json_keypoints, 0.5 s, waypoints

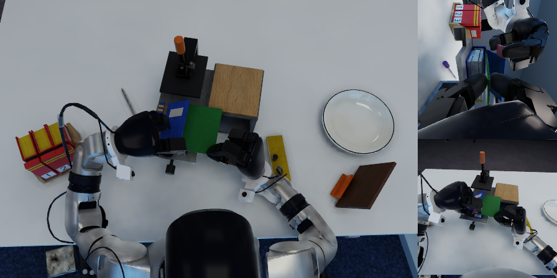R 248 -8 139, 30 96 0, 0 0 100, 2, tips -11 81 125, -11 92 123, -49 43 59. L 239 63 161, 6 -62 -78, -14 -78 61, 22, tips 6 67 126, 8 97 132, 46 40 57. Camera 1 0 849, 36 -1 -93, -2 -100 0
{"right": {"points": [212.5, -123.0, 138.4, 248.1, -8.3, 127.8, 248.1, -8.4, 149.6], "thumb": [-10.9, 81.1, 124.6], "index": [-10.7, 91.7, 123.4], "middle": [-49.1, 43.1, 59.4]}, "left": {"points": [232.1, 137.9, 254.8, 236.6, 46.9, 173.8, 242.4, 79.6, 148.3], "thumb": [6.4, 67.1, 125.5], "index": [8.1, 97.1, 132.4], "middle": [45.7, 40.0, 57.4]}}

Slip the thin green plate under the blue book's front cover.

{"right": {"points": [213.0, -117.2, 139.0, 247.7, -2.5, 127.8, 247.4, -2.2, 147.8], "thumb": [-11.0, 80.3, 124.9], "index": [-11.0, 92.5, 123.7]}, "left": {"points": [232.0, 137.8, 254.9, 236.8, 48.9, 172.4, 242.0, 77.7, 149.9], "thumb": [6.6, 66.7, 125.7], "index": [8.1, 97.2, 132.5]}}
